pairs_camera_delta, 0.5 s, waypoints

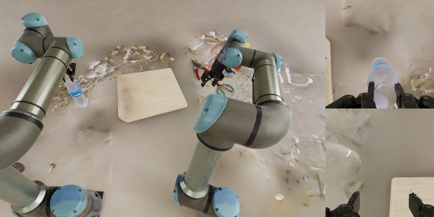R 256 -134 1040, -28 61 74, -90 11 -42, 72. L -483 -153 933, -2 56 83, -99 9 -8, 32. Camera 1004, 2 -56 -83

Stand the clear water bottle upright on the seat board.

R: rotation rx=+0.0 ry=+0.1 rz=+0.0 grip=-1 | L: position x=+13 y=-9 z=-6 rotation rx=+0.3 ry=+0.0 rz=+0.0 grip=-32
